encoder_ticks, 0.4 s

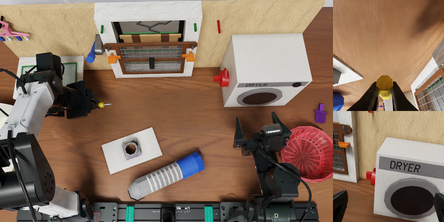R joints 0 0 1 -4 -6 -6, 242 -232 195, 99 10 -6, 11 -99 11, 91. L joints 10 97 64 -51 27 -86, 320 225 99, 16 -44 -89, 99 10 13, 15. Camera 13 8 914, 33 0 -94, 0 -100 0
2051,2052,2062,2004,1976,1975,91,2164,3155,2776,1463,2357,1073,15

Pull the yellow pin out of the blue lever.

2051,2052,2062,2004,1976,1975,91,2144,3226,2677,1547,2328,1084,12
